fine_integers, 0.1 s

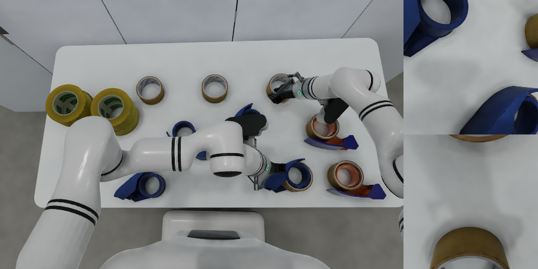R 500 -189 48, 31 30 -90, -70 71 0, 15. L 236 -151 130, 0 -43 -90, 0 -90 43, 0. Camera 159 17 849, 24 4 -97, 1 -100 -4
50005,-18870,4830,-10312,25100,2311,1526,23580,-15067,12995,26918,14,9,0

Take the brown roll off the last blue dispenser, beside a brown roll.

49800,-18925,7208,-10451,25054,2349,1481,23585,-15068,13000,26917,12,32,0
